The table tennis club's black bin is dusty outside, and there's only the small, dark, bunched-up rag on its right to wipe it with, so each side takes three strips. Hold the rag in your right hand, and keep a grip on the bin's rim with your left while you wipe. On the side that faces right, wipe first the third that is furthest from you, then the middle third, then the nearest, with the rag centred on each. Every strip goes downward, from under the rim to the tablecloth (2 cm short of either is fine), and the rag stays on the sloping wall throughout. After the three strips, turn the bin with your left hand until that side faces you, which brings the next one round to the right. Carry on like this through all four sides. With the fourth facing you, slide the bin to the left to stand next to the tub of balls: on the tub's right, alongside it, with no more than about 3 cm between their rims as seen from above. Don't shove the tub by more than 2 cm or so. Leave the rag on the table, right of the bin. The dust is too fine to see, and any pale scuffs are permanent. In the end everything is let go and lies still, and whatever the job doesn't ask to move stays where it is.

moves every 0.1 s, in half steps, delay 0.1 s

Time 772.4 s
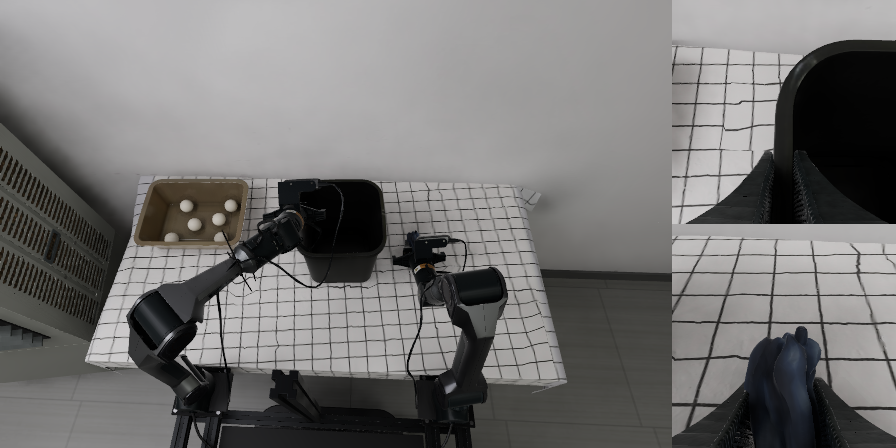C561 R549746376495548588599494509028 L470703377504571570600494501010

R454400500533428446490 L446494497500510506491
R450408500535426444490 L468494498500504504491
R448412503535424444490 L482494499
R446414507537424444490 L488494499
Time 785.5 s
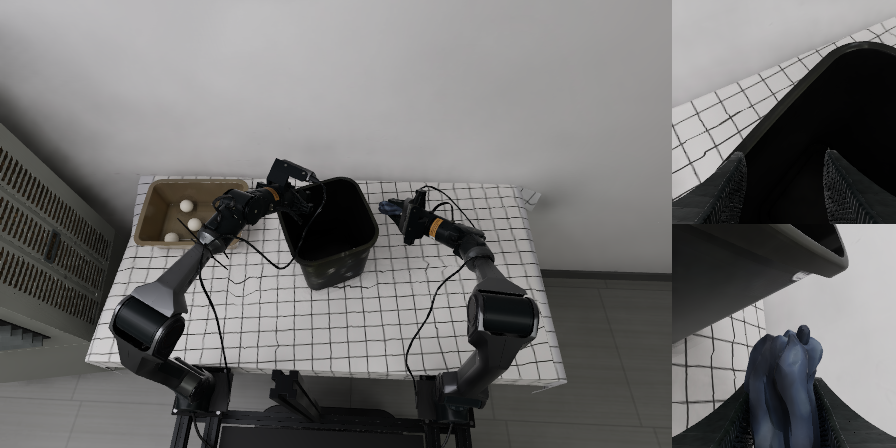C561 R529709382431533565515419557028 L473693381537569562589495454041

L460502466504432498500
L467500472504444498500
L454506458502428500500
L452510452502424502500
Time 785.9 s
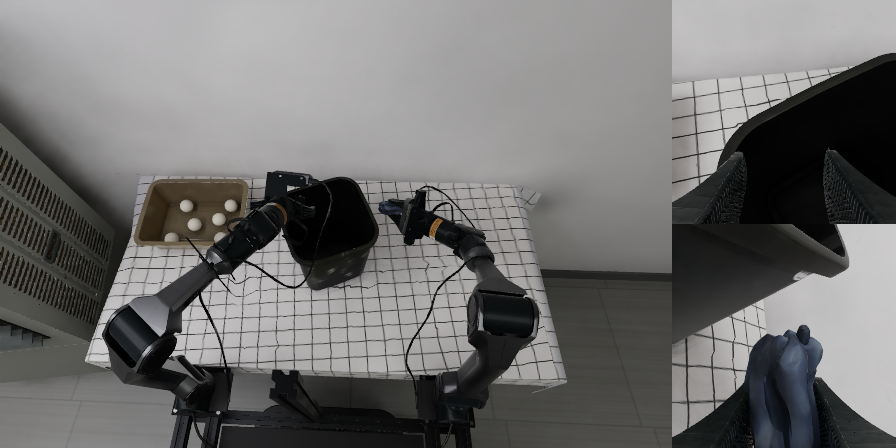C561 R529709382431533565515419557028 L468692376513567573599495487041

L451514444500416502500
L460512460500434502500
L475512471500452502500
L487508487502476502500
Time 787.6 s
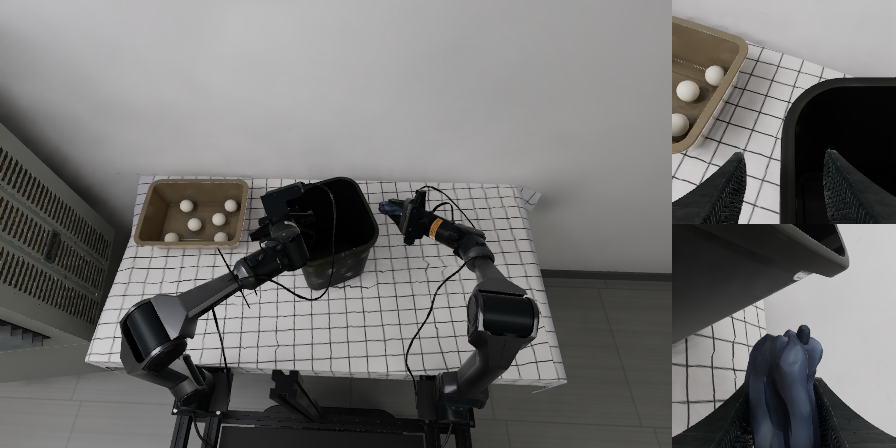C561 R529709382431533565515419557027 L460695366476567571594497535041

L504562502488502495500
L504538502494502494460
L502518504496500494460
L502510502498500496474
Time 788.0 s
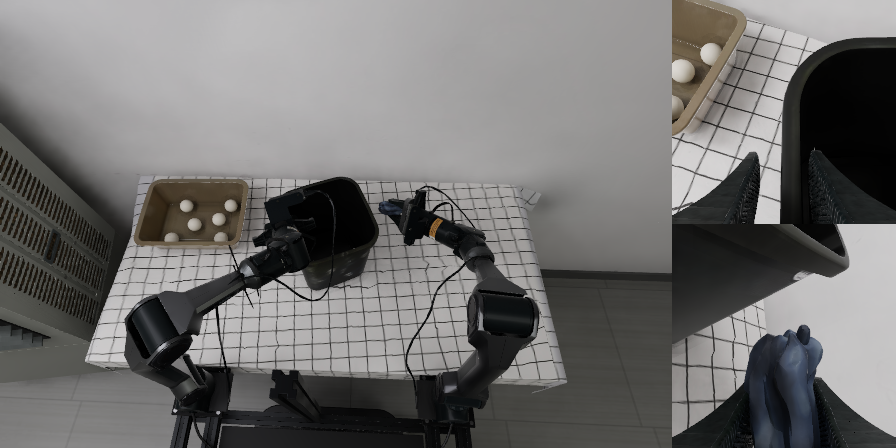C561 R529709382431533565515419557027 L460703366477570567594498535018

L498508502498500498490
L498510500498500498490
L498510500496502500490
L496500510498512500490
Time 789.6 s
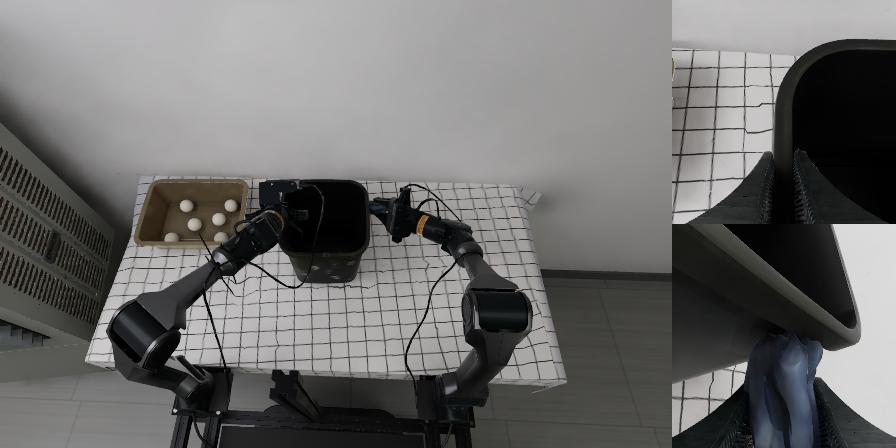C561 R519708382427533560509418556027 L461703378506570571600493499010

R494502506 L510522490496506506491
R494502506 L508520490496506506491
R494502506 L508520490496506506491
R496502504 L508520490496506506491
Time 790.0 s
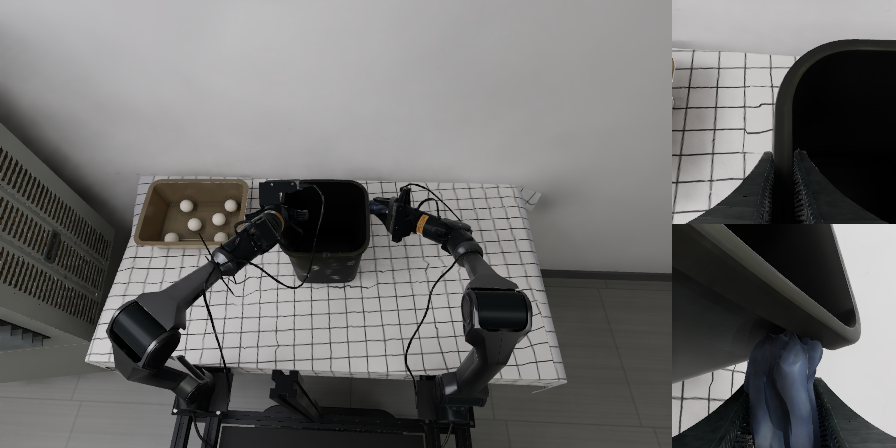C561 R519708382427533560510418557027 L461703378505570571600493499010

R496500502 L508520490496506506491
R496500500 L508520490496506506491
L508520490496506506491
L508520490496506506491
R492498504 L508520490496506506491
R486498511 L508520490496506506491
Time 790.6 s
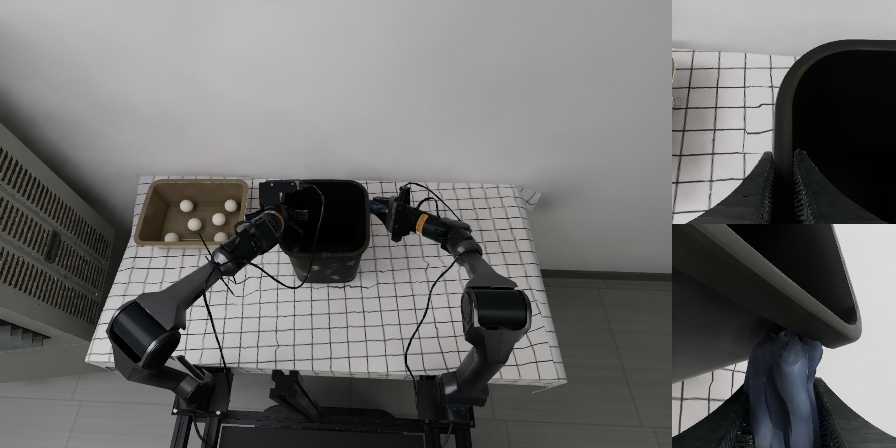C561 R519708383427533560510419557027 L461703378505570571600493499010

R486498509 L508520490496506506491
R488498503 L508520490496506506491
R488496499 L510520490496506506491
R488496497 L510520490496508506491
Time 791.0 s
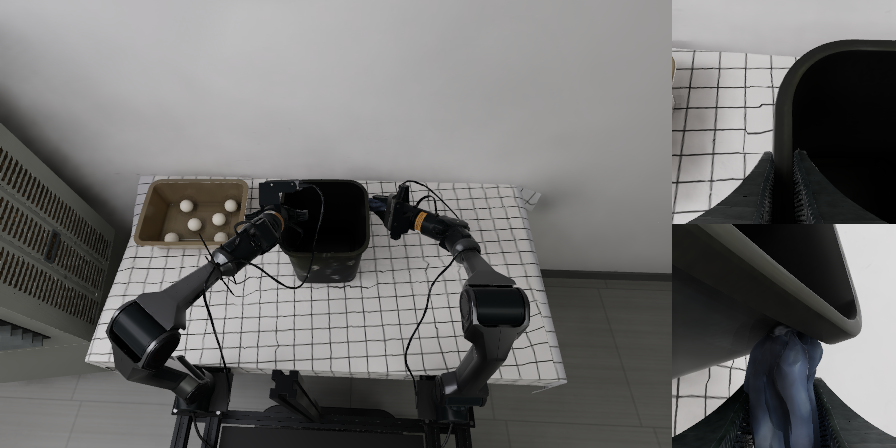C561 R519709385428534560510419557027 L461703378505570571600493500010

R490496496 L510520490494508506491
R490496496 L510520490494508506491
R490496496 L510520490496508506491
R492496496 L508520492496508506491
R490514496496498500490 L510520492496508506491
R490532496490498498490 L510520490496508506491
R488568497482498495490 L510520490496508506491
R488600495474498491490 L512520489494508506491
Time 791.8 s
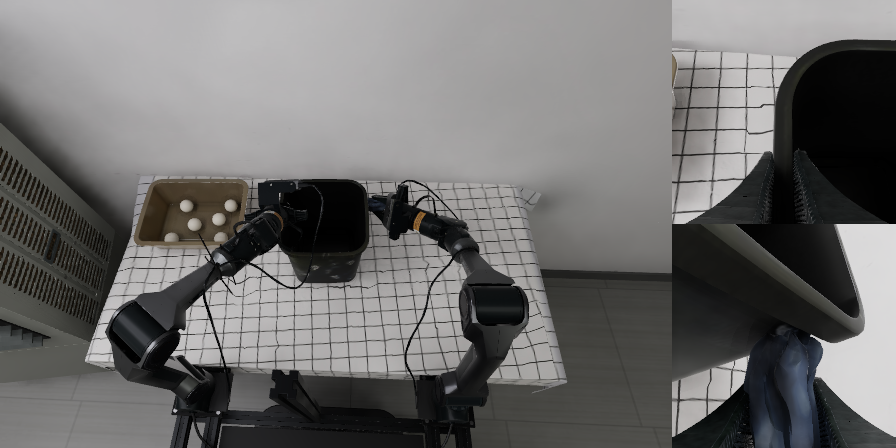C561 R519710385428534560511420559027 L461703378505570571600493500010

R484626491469498487490 L512520489494508506491
R483636487467496486490 L514520489496508506491
R485636485467496486490 L514520491496508506491
R485632485469498485490 L514520491496508506491
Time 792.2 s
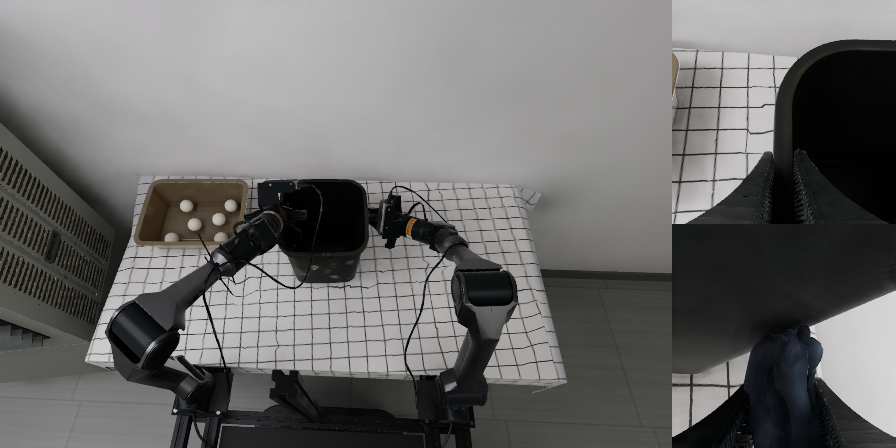C561 R517729385431547555509431571027 L461703378505570571600493500010

R487614487473498487490 L516520489496508506491
R489598486477498487490 L516520489496508506491
R491576488482498491490 L516520489494508506491
R493560488486496493490 L514518491496508506491
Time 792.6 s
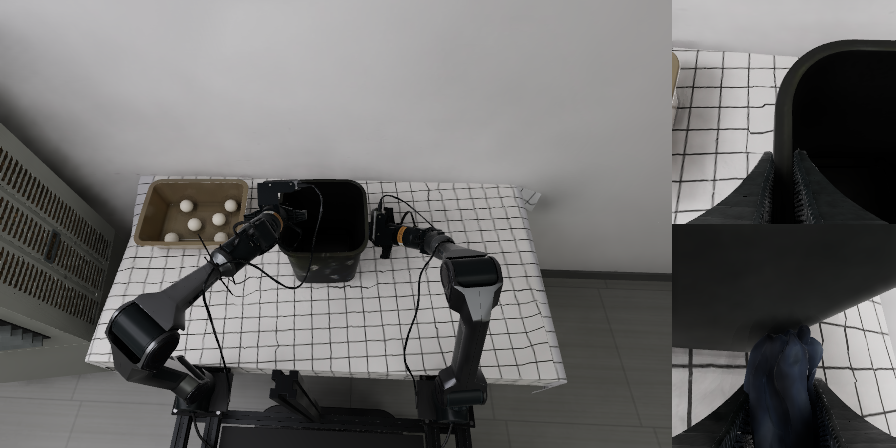C561 R516747385435559548507442581027 L460703378505570571600493501010

R493542488492496494490 L514518491496508506491
R493530488494496494490 L514518491496508506491
R517514487498494496490 L514520491496508506491
R543502488 L514518491496508506491
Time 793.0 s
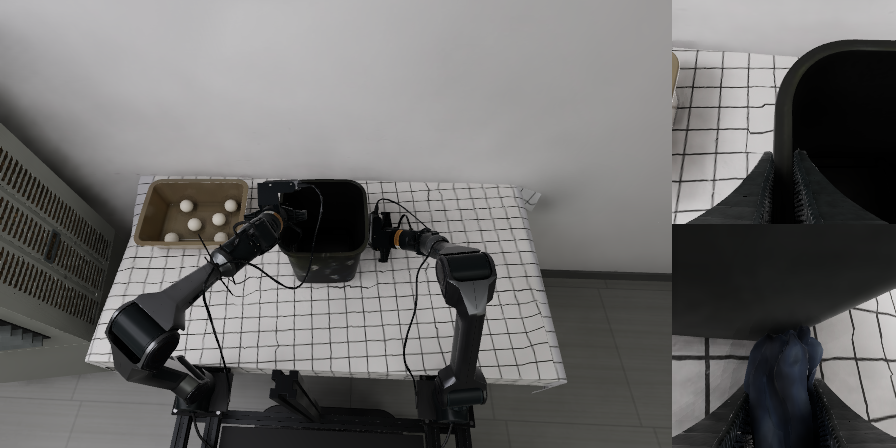C561 R515753384436563545506446584027 L461703378505570571600493501010

R555438469516492505490 L514518491496508506491
R562376453531490511490 L512518491496508506491
R553322441547494514490 L508518494494506506491
R543300438553496515490 L504520494494504506490
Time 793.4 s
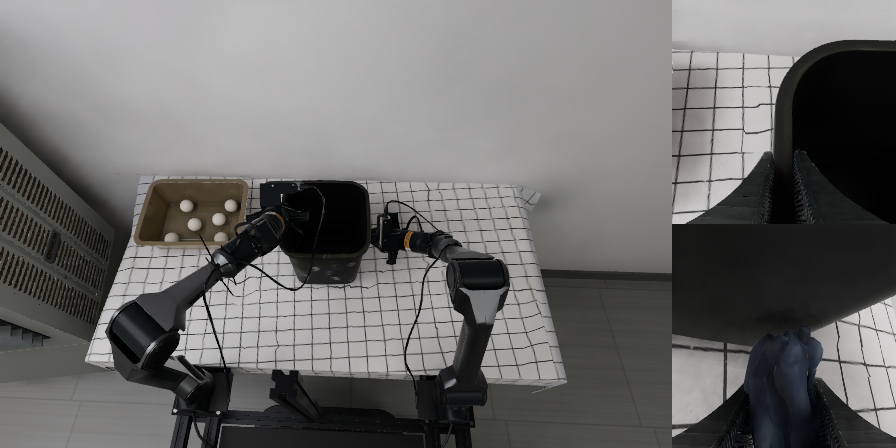C561 R520741379431555546504439579027 L462703377506570571600493498010

R525316439551500514490 L502518494496504506490
R515338445545502512490 L500516496496504506491
R488404467528504505490 L500518496496504506491
R467458488514506501490 L502518494494504506491
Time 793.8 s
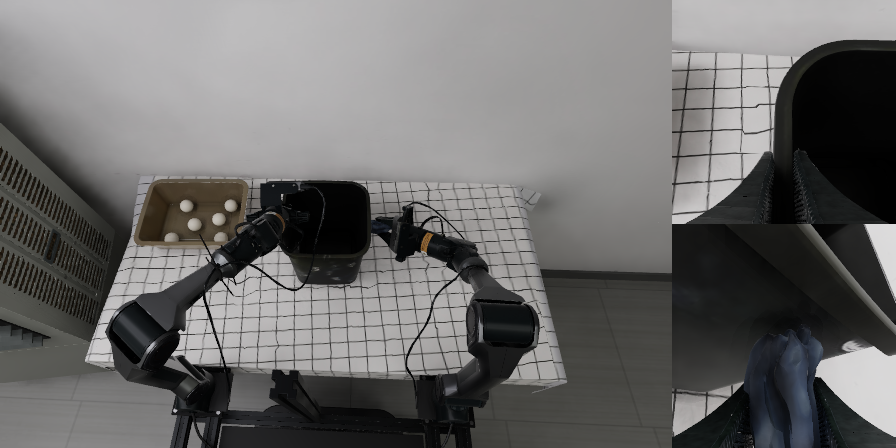C561 R520710370425534557509420559027 L462703377506570571600493498010

R476516499498506496490 L500518494494502506491
R480544497490502496490 L502518494496504506491
R481576489480498495490 L506518492496504506491
R479606485474494491490 L506518492496504504491
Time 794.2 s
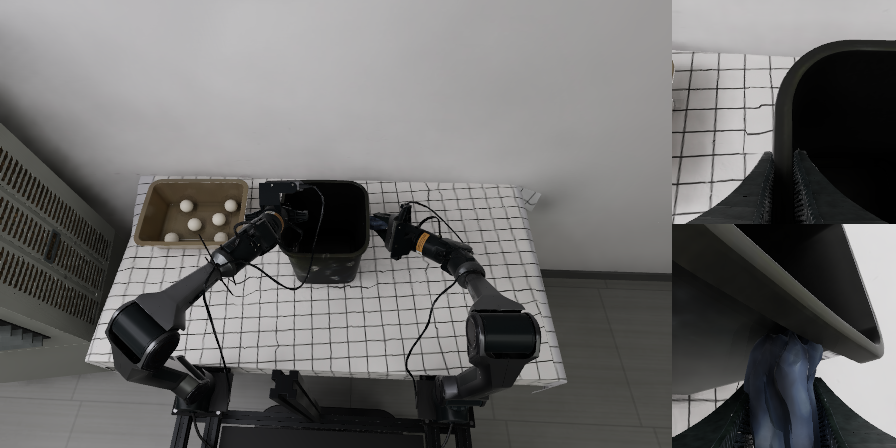C561 R519710371429534562512420558027 L461703377506570571600493498010

R477630481467494488490 L508518492494504504491
R477640477465492488490 L508518492494504504491
R477640475467494486490 L508518492496504504491
R479636475469494487490 L508516492496504504491
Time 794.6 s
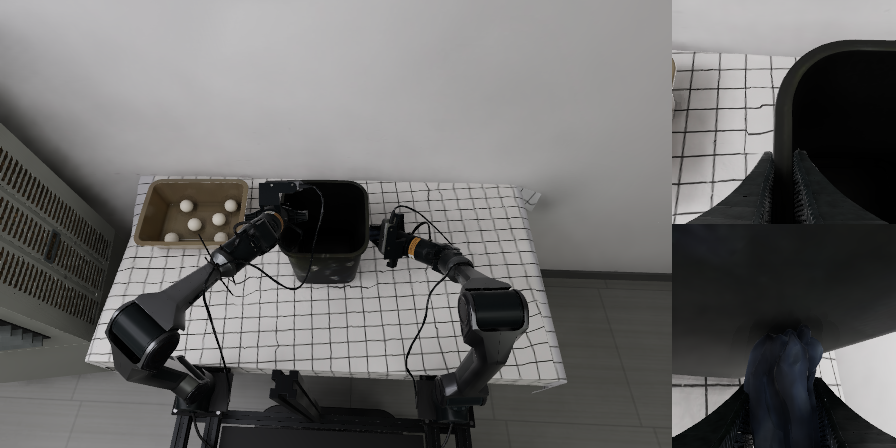C561 R518729372432547556510431571027 L461703378505570571600494499010

R481618477473494487490 L510518492496504504491
R481602477477494489490 L510518492496504504491
R485576483484494491490 L510518492494506504490
R485558485490494492490 L510518492494506504490
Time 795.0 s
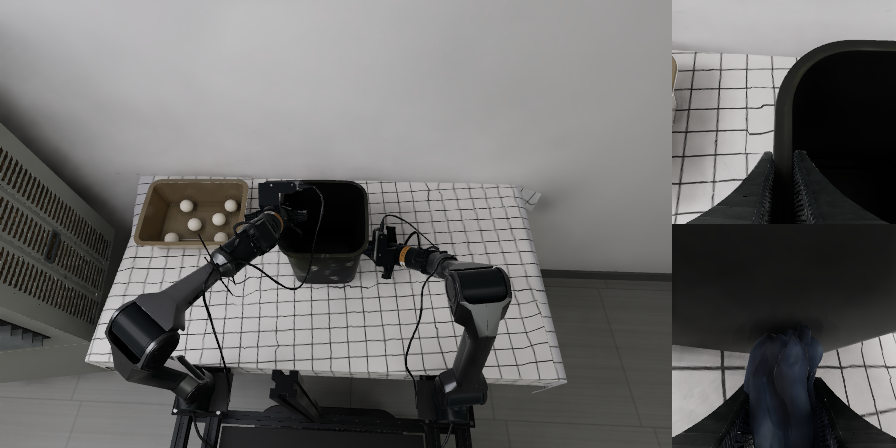C561 R516747370435559548508443582027 L461703377505570571600494499010

R487540487494492494490 L510518494496506504490
R487528489496492494490 L510518492496506504490
R511512487500490496490 L510518492494504504491
R533500486502490498490 L510518492494504504490
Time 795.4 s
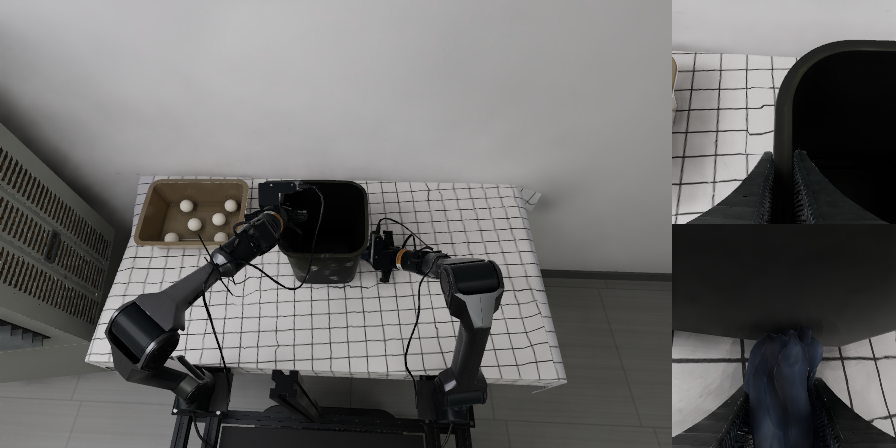C561 R516753369437563546508447584027 L461703377505570571600494499010

R547436468518490505490 L510518492496504504491
R556376451533490512490 L510518494496504504490
R551324437545492514490 L504518494494504504490
R539304432551494516490 L500516496494502504491
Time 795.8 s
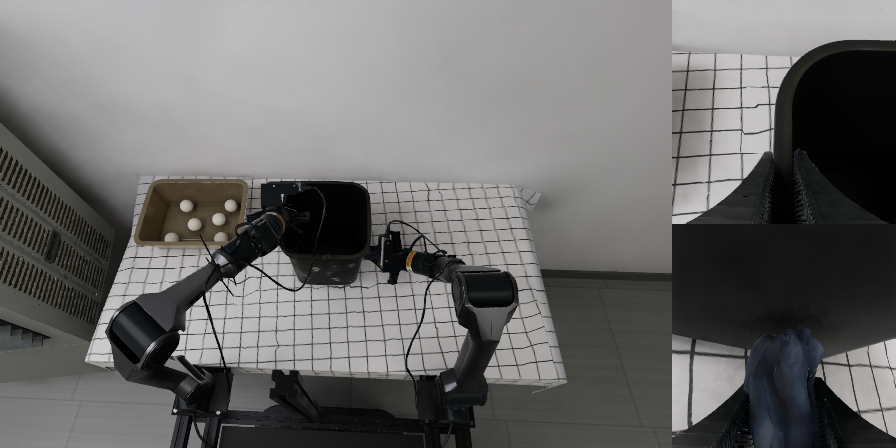C561 R520741364431554548506438578027 L463703377507570571600493497010

R519322433547496512490 L498516496496502504491
R509348437541500510490 L496516496496500504491
R482414461522502505490 L496516496494500504491
R461472482508504500490 L496516496494500504491
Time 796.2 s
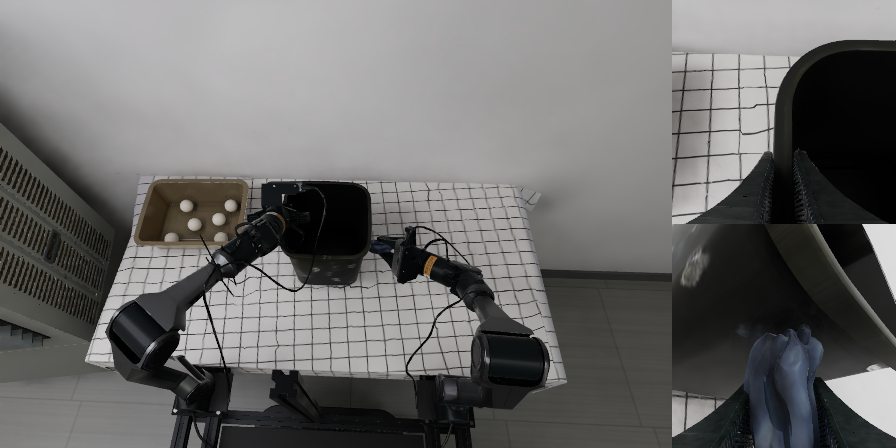C561 R520710355425533557509419558027 L463703377507570571600493496010

R474504497500506498490 L496516496496500506491
R484506497 L500516494496500504490
R492502492 L508516492
R494502490 L510516490494502502490
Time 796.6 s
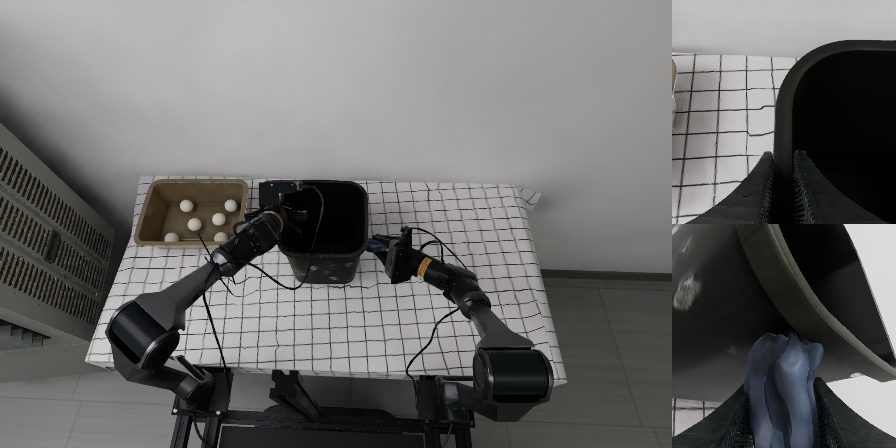C561 R517708355428532561512418557027 L461703378505570572600494498010

R494502490 L510516490494504502490
R494502490 L510516490496504502490
R494502490 L510516490496504502490
R494502490 L510516490494502502490
R494522490496496496490 L510516490494504502490
R492540490490496496490 L510516492496504502490
R489576488482496493490 L510516490496504502490
R487608489473496489490 L512516489494504502490
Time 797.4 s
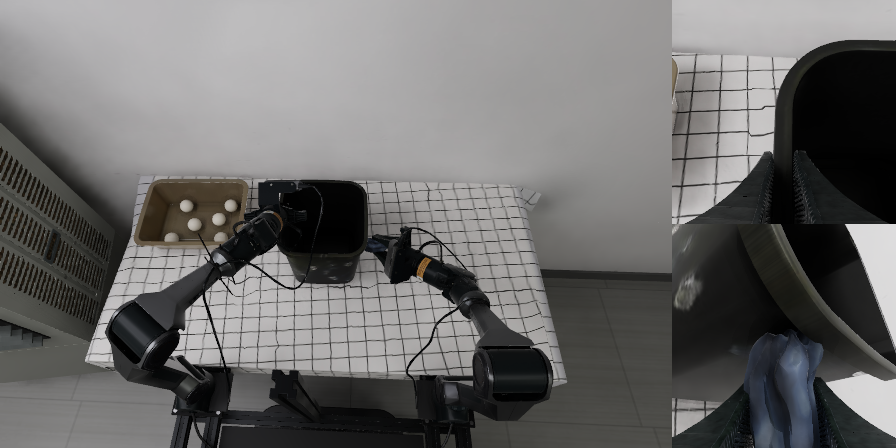C561 R517710355428533561512420558027 L460703378505570572600494498010

R487634487467496486490 L516516489494504502490
R487640485467498486490 L516516489496504502490
R487636485467498486490 L517516487496504502490
R487632483469498485490 L517516487496504502490
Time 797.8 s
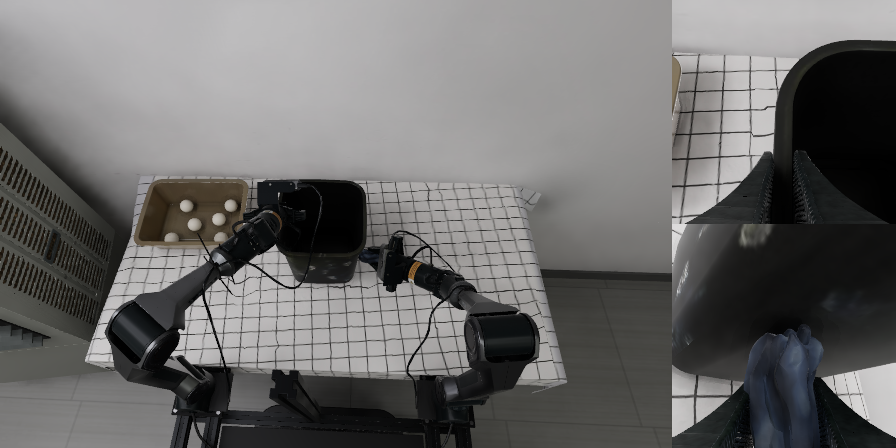C561 R516729355431547555509431571027 L460703378504570572600495499010

R489616483473498487490 L517516487494506502490
R489600484479496489490 L516516489494504502490
R491574488486496491490 L516516489494504502490
R494556490490494490490 L516516489494504502490
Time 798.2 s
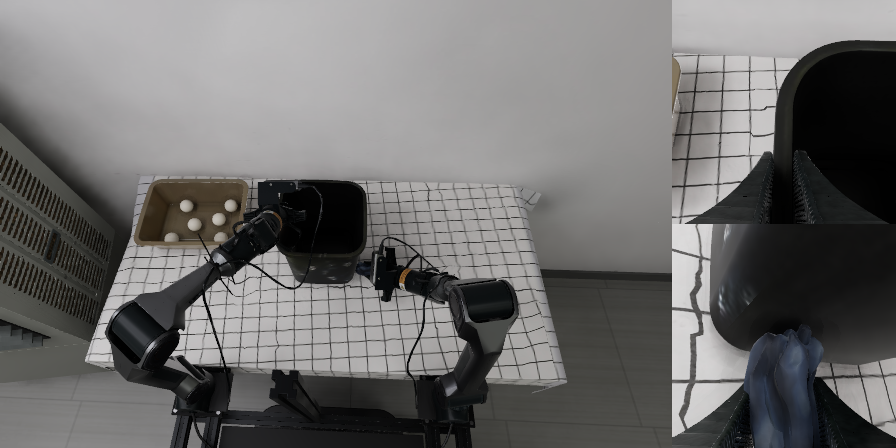C561 R514748354435559548508443582027 L460703378505570572600495498010

R494538490494494492490 L514518489494504502490
R494528492498494494490 L514518489494504500490
R518514491502492496490 L510504492496504500490
R539502488504492498490 L504490494
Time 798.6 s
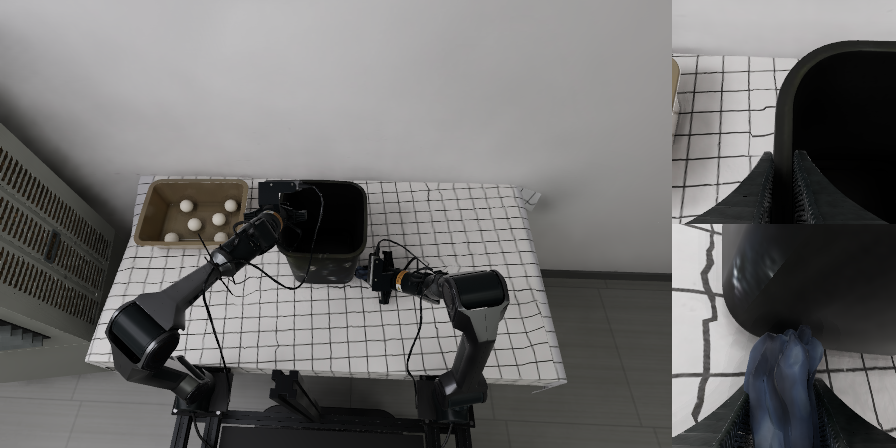C561 R514753354437563545507447584027 L460703378505570572600495498010

R560478505508496500490 L510488510496520502490
R573456519512502501490 L515486523498536502490
R572430541516506503490 L522488543500556502490
R552444534514504503490 L518488537502546502490
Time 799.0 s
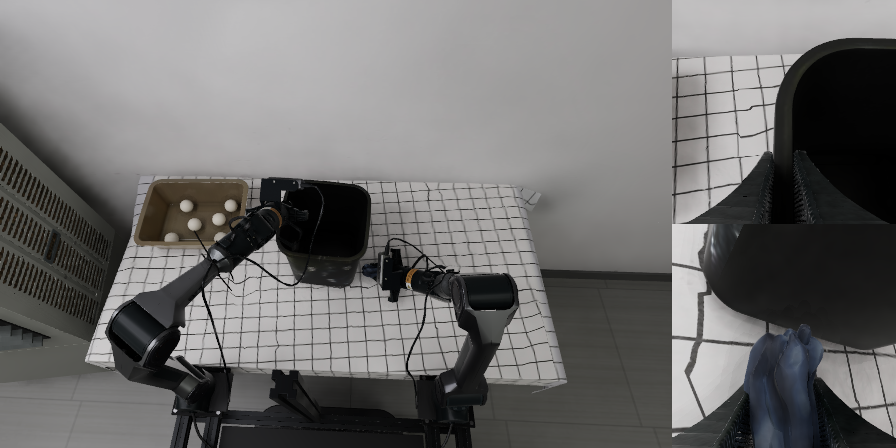C561 R520749355435560547506443582027 L463703379514571568599494485010

R546436544516506503490 L522488541502552504490
R535458528510504500490 L516486531502540502490
R536436546516506501490 L528486539504556502490
R537418560520506503490 L538486542504568502490
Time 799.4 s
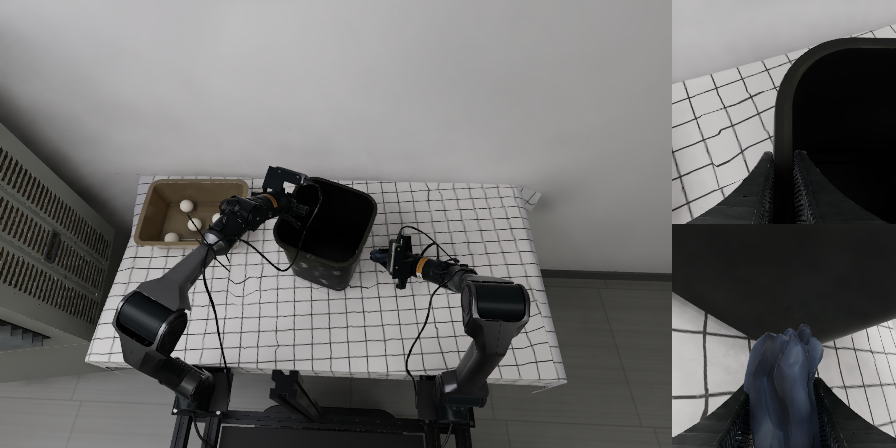C561 R525740362434554552509437577027 L469703385533572561591493459010

R536398574526504505490 L550484542504578502491
R532388579528504505490 L556484535502580500491
R525392571526504505490 L553484521502574500491
R521396563526504503490 L549488512502570500491
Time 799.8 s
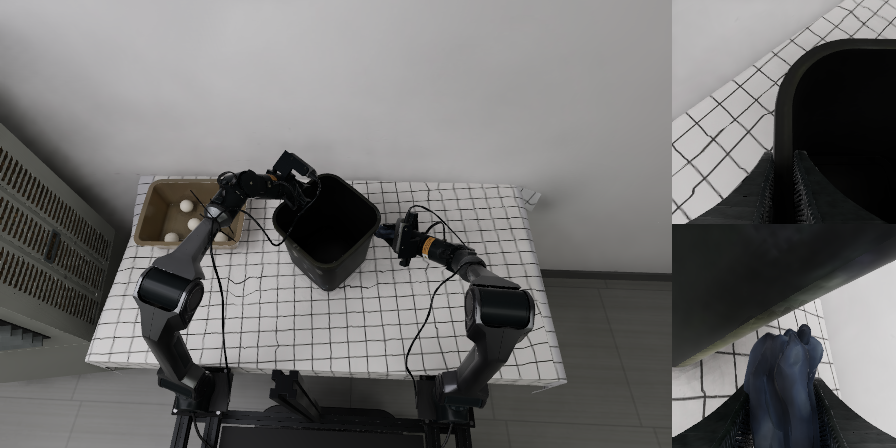C561 R527724375432543559513427567027 L478703393555571543567493426010

R520418547520502501490 L538492502500558502491
R520434535516502499490 L530494501500548502491
R519464519510502498490 L516496499500534502490
R520484507506504498490 L506498498498524504490
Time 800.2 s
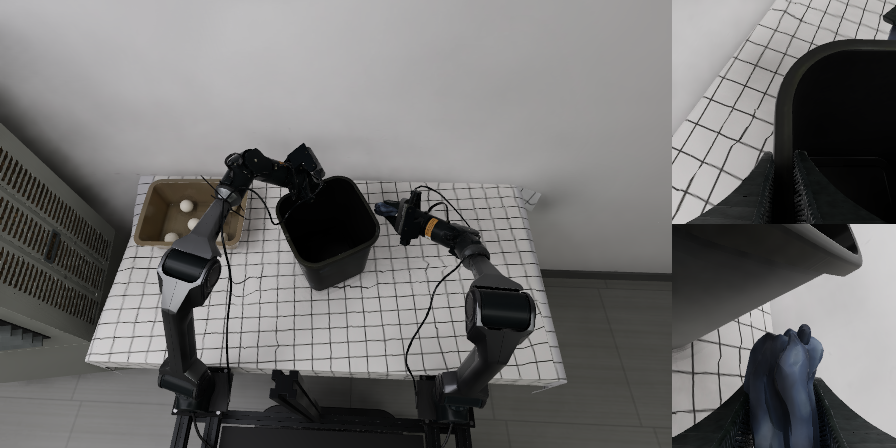C561 R526711383430534563515420559027 L487703394567570524540493409010

R522494503502504496490 L496498498498514504533
R522496501502504496490 L490498498498506504533
R522496501502506496490 L488494501500502502523
R522496501502506496490 L490470504
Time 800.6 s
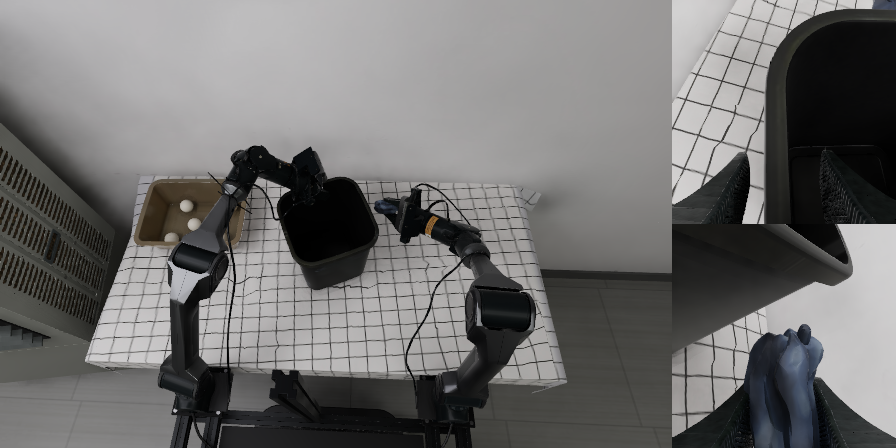C561 R526710383430533563515420558027 L488708392567573514530490405039

R520498501 L490460506506496498500
R516504501 L490460506506494498500
R510508502 L490462506506494498500
R506506500 L494448506508494492500
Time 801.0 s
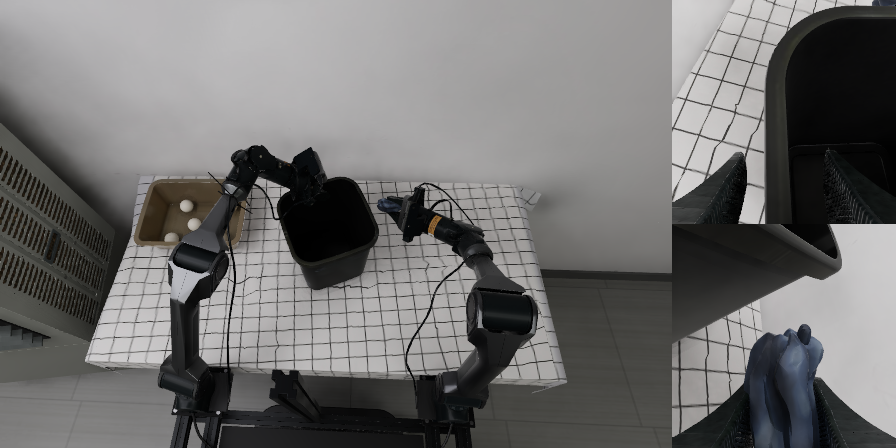C561 R528708383431533565515419557027 L488707393567573514530491405041

R502504500 L496436504507494488500
R500504498 L488436503505486488500
R500502500 L480440501501480488500
L467456488502456490500
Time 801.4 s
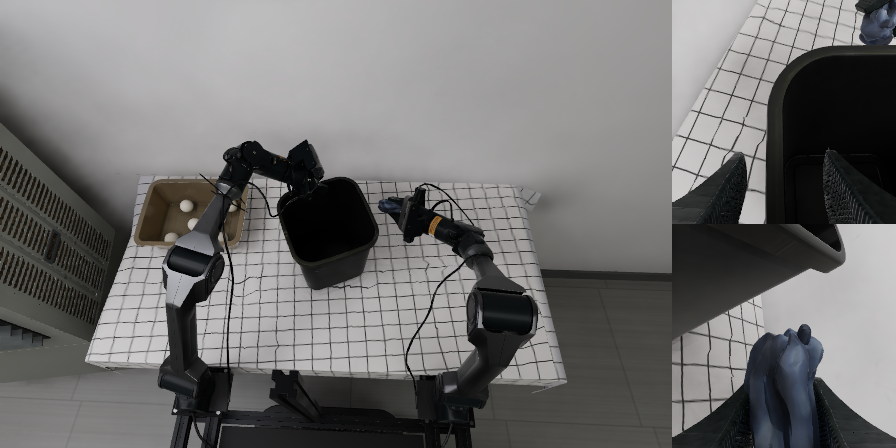C561 R529709383432534565515419557027 L487699392569570519533493406041

L457470476502432492500
L442484467504408494500
L434488461506396498500
L436496461504400500500
